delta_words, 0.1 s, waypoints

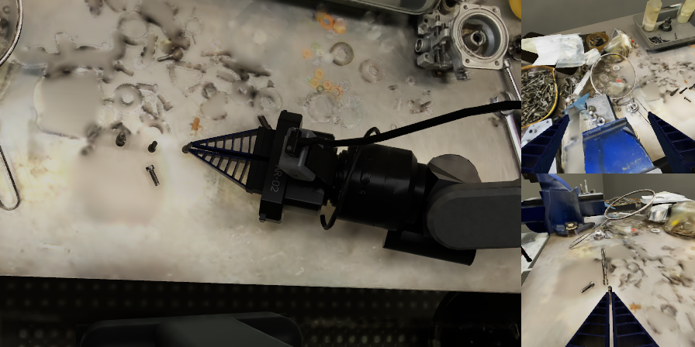R 109 685 113, -94 28 21, 22 2 98, 6. L -226 488 78, 27 58 77, 94 2 -35, 103. Camera 716, 25 96 12, 97 -26 0

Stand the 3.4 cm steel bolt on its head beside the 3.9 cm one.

R left 2 down 2 tipaway 1 close 6
